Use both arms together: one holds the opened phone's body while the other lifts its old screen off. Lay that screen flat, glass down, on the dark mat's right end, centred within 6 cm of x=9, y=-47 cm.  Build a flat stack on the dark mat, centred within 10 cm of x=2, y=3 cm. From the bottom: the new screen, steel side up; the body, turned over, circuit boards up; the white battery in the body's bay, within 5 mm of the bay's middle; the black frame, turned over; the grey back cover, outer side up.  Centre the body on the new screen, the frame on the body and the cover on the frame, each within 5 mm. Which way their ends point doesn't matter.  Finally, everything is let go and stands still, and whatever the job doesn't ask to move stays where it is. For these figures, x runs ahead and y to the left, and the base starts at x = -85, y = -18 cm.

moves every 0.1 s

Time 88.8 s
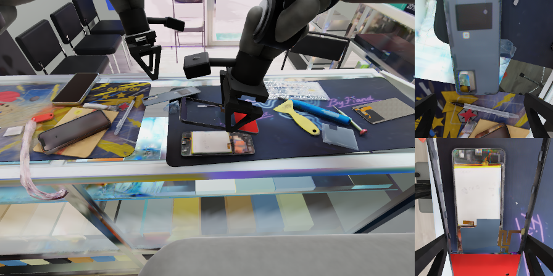C547 R513575328479598500497499600075e590504284 L467571368515596478535474410088e450509291

R498515493501498478500 L496520501496499508500
R497517496501498483500 L497519498499499503500e508501503
R500519498500499491500 L499515496e505498500
R501518501501500496500 L496505500
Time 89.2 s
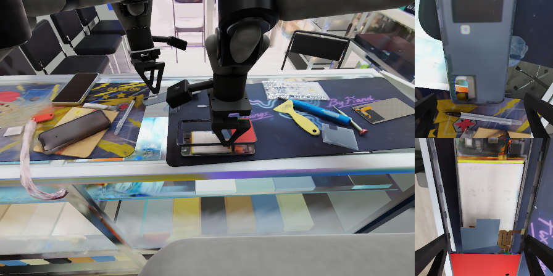C547 R512581325498600500494500600075e578502289 L466580366511596473538471412088e453511293

R501512502 L501496504
R502509500 L500498503
R500503501 L500499502
R501501501 L499499502
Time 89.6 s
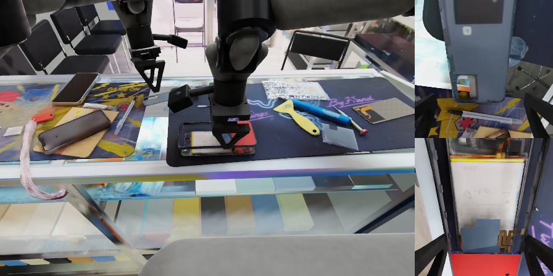C547 R512583326499600501494499600075e578504290 L466579367511596474537472412088e454510293

R502501501 L499499502
R502501502 L499499502
L499499502
hold
